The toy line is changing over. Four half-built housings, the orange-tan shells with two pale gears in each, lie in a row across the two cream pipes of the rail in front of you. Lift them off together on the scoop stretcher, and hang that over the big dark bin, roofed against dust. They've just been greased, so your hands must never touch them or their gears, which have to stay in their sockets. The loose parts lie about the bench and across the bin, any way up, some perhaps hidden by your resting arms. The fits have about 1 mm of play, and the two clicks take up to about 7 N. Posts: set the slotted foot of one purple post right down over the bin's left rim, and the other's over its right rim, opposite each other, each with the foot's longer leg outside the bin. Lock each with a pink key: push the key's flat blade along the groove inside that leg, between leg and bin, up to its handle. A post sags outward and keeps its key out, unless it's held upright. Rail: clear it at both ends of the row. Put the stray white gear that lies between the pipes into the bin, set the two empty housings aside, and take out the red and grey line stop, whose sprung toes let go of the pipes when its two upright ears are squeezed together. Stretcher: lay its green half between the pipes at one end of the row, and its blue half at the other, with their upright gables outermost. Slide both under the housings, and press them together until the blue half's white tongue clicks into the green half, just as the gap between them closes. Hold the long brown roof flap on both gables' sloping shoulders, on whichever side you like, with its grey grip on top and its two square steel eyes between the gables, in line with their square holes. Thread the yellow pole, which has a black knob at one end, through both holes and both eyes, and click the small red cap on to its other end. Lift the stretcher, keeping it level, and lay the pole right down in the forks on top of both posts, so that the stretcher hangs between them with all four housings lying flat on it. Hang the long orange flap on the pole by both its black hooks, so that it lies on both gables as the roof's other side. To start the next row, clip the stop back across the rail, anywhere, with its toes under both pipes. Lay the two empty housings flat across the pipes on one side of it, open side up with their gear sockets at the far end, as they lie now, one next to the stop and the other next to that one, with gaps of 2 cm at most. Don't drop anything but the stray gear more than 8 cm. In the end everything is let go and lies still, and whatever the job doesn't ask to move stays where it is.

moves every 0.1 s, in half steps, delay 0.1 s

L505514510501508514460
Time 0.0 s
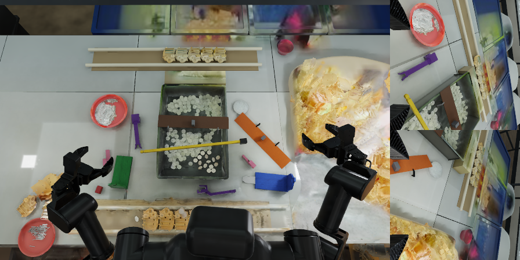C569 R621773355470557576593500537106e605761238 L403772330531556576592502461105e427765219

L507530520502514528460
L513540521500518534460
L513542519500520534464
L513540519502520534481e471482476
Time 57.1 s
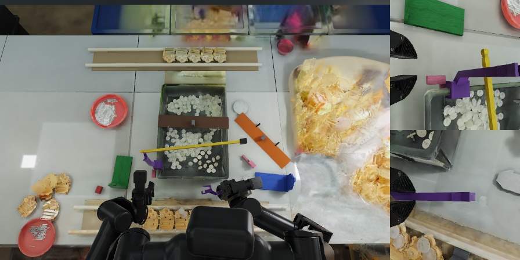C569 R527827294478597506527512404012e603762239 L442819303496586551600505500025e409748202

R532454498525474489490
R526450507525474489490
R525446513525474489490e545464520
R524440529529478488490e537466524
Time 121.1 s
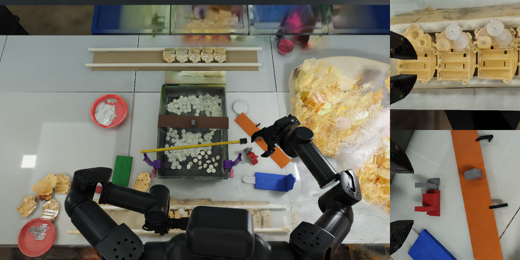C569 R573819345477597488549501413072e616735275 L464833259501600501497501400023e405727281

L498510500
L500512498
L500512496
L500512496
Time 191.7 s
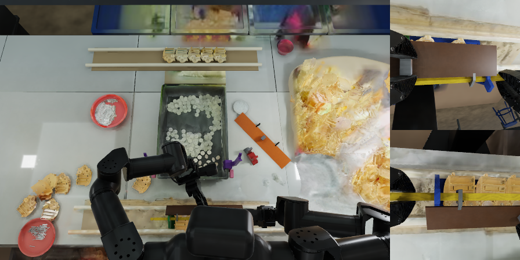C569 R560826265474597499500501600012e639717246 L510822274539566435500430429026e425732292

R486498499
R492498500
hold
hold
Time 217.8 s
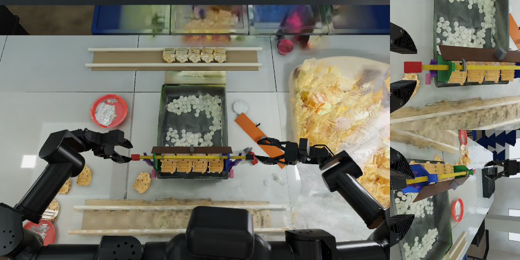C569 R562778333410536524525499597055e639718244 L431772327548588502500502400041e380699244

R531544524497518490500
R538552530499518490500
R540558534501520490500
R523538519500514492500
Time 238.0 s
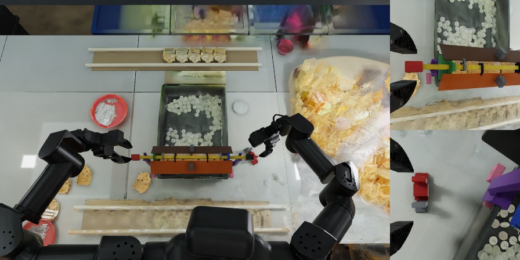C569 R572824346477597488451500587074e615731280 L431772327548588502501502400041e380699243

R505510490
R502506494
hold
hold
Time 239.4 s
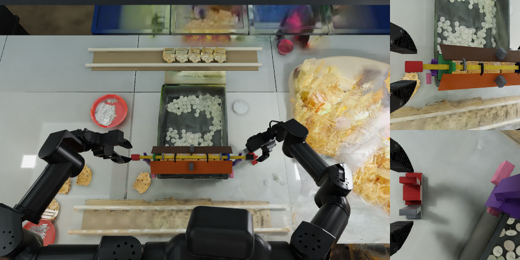C569 R570834344477597488451499587074e612734280 L431772327548588502501502400041e380699243

R498516498
R498512498
R498506498
hold
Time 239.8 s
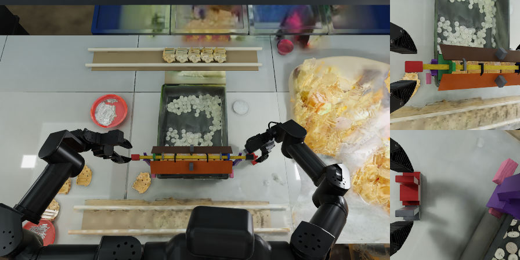C569 R570837343477597488451500587074e610735281 L431772327548588502501502400041e380699243

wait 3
Re503476518
Re504450534
R512498503e502446536
R512498501
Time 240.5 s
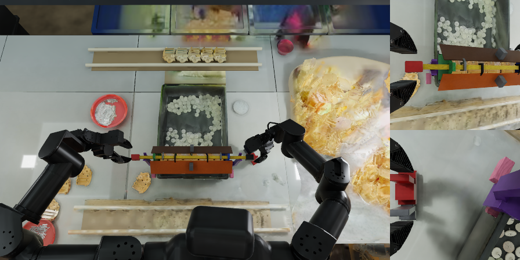C569 R569837343477596487451500587074e611731283 L431772327548588502501502400041e380699243

R505494510
R495486520504504504500
R497488518504504504500
R501492512
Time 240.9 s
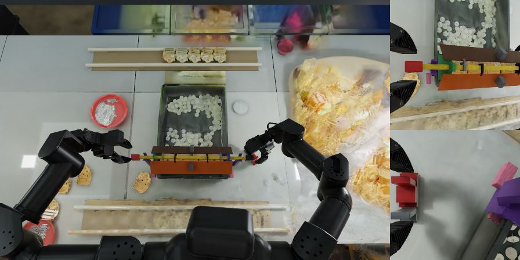C569 R570838342478597487450500587074e611729285 L431772327548588502501502400041e380699243

R502498504
hold
hold
hold
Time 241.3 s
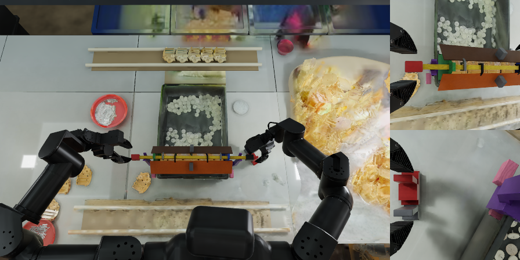C569 R570837343477597488451500587074e611728286 L431772327548588502501502400041e380699243

hold
R500498500500500500460 L482514497500500504486
R500496500500500500460 L466530494500500506486
R500496500500500500460 L449544489498500508489
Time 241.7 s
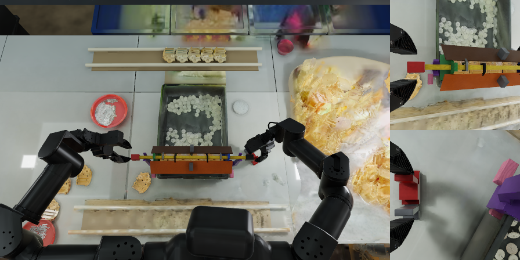C569 R570837343477597488451499587058e611727286 L429773327547588503500503400035e380699243

R500498500500500500460 L443550487499500510500
R498500500500498500460 L457536490498500508500
R498500500500498500460 L459538488498500508500
R498500500500500500460 L451544489499500510500
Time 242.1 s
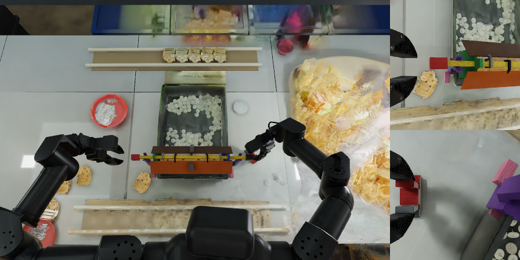C569 R570836343477597488451499587047e611727286 L420781325541591502500503400028e380699242

L443548485499500510500
R500484498 L443548487499500510500
R500470498 L443550485499500510500
R498462500 L445548485499500510500
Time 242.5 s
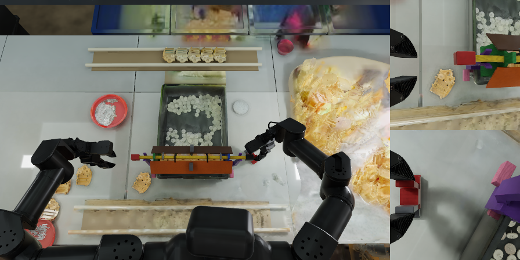C569 R570835343478597487451500587047e613726285 L408790323534594502499503400028e380700241

R495464482496506506490 L447548487499500510500
R494468462495512510490 L445550487499500510500
R499474454494512508490 L449550487499500510500
R491480440493514510490 L447548487499500510500
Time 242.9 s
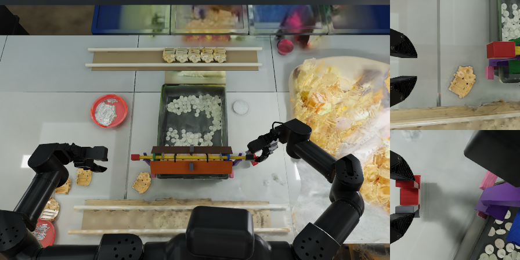C569 R570828338473595486456500590047e619723281 L397799321527596502499503400028e380701242

R484484431493518512490 L447548487499502510500
R486490427493518512490 L447550485497500510500
R480490427493518512490 L449550485497500510500
R474488429493520510490 L447548487499502510500
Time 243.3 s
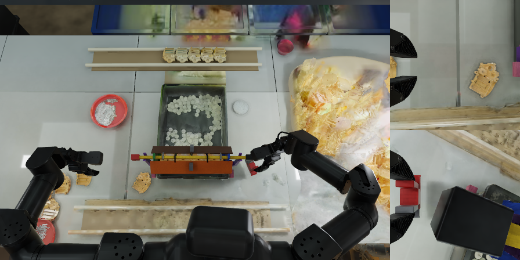C569 R568825325464592486468502595047e628720272 L386808319520598502499502400028e380703244

R472488427493520510490 L445548487499500510500
R466488430492520508490 L445550485499500510500
R464490432492520506490 L447550485499502510500
R458488432492518508490 L447548485499500510500
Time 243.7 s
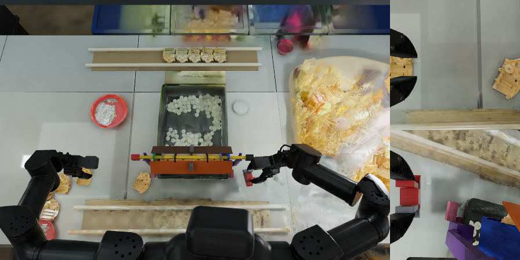C569 R562823312456589488483505598047e633718263 L375817317512599502498502400028e381706247

R456488434492518506490 L449546487498500508500
R453490438492520502490 L453544487498500508500
R449488441492518502490 L453544487499500510500
R447488443492518502490 L459538486496502508500
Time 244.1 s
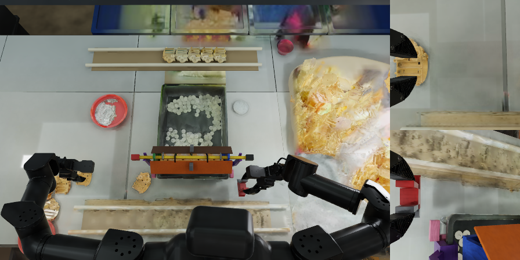C569 R553822300452587490497509600048e635717259 L364826315506600502498502400028e383710251

R445488447492518500490 L467532488496502506500
R443488447492516500490 L470530492498500506500
R437488451492512498490 L482520493
R435490453490512495490 L496508494
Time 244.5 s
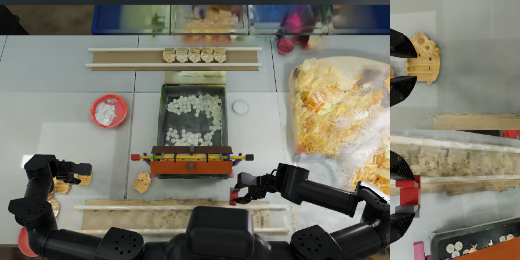C569 R543820290451587492511515598048e634719260 L358831314501600501497501400028e385714254

R432488460490510495490
R430490464492504494490
R428494470494500492490
R426496470494498492490
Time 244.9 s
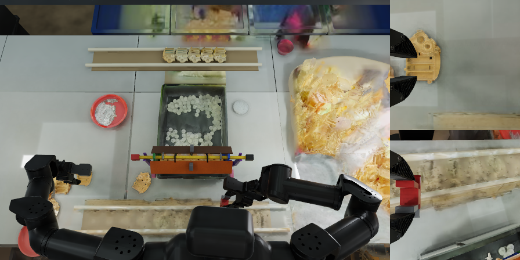C569 R531819282456589489519521596048e627726267 L358832313501600500497500400028e385715255

R428502474500492492490
R431510476504486492490
R430512472504484492490
R430514472508486494490
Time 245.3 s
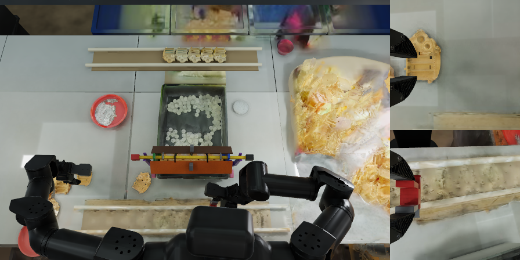C569 R517820276463592487514519597048e612737277 L358832313501600500497500400028e385715255

R430518472510486493490
R434520468510486493490e410528531
R436520467512490493490e414520531
R449518477512492493490
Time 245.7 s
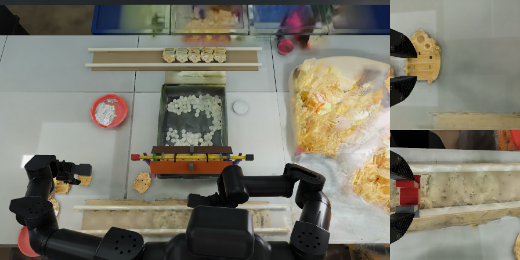C569 R503823271468594491506511599048e595745283 L358832313501600500497500400028e385715255

R457514478510492495490
R467512482508494496490
R479508483e467490520
R483508489502498498490e473480525
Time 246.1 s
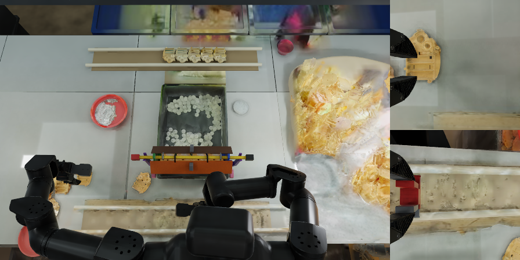C569 R495826267472596496502505600048e583748285 L358832313501600500497500400028e385715255

R486510503506498498490
R484508495
R486506495502498498490
R488506495e479492511
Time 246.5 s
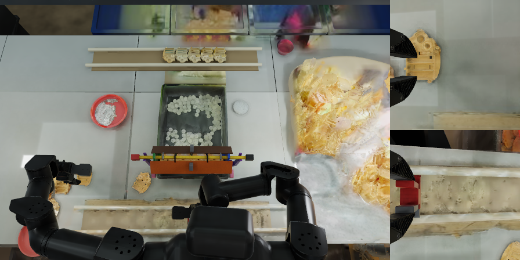C569 R492827267473596498501502600048e579746288 L358832313501600500497500400028e385715255

R490504493e481488513
R492504500502500498490
R490504499504500498490
R490504497
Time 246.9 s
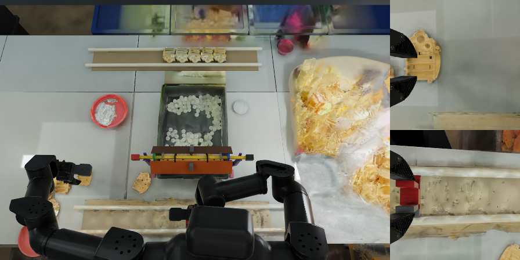C569 R490828266474597499501501600048e575745289 L358832313501600500497500400028e385715255

R496504492
R500502496
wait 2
R500506498
R500512498
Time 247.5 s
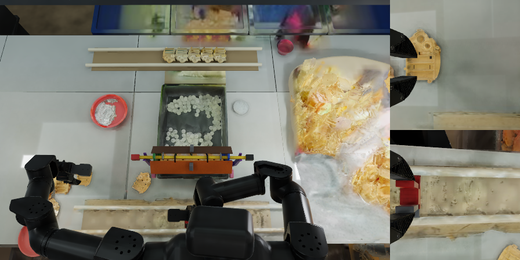C569 R489828266474597500500500600048e574745289 L358832313501600500497500400028e385715255

R500512496
R498512496
R498512498
R500514500
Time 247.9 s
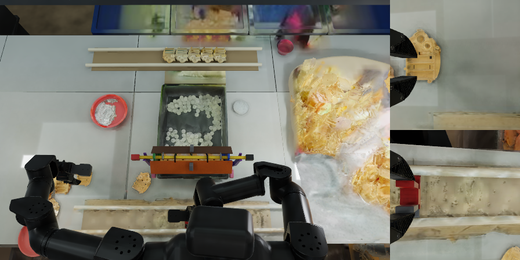C569 R489831265474597500500500600048e574746288 L358832313501600500497500400028e385715255

R500514500
R500514498
R500514498
R500514498
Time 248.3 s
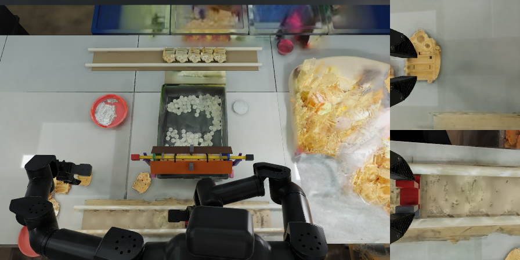C569 R489833265474597500500500600048e574747288 L358832313501600500497500400028e385715255

R500516498
R498512498
R498506498
R500500500
